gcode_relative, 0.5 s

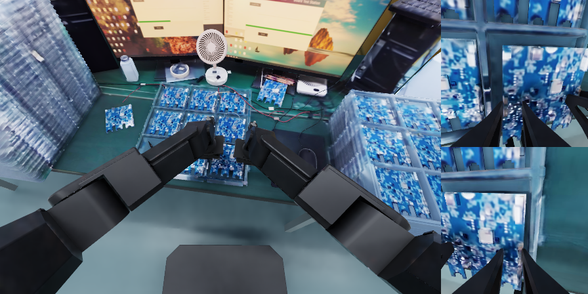R 531 -50 53, 8 21 -97, -13 -97 -22, 22. L 544 45 57, 3 -24 -97, -8 -97 24, 22. Base. Camera 216 25 677, 51 0 -86, 1 -100 0

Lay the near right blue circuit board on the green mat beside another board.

T1 G91 G1 X3.8 Y8.3 Z11.5 A0.7 B-1.8 C1.0 S21.7
T2 G91 G1 X4.4 Y-9.4 Z14.5 A-0.8 B-2.0 C-1.5 S22.1
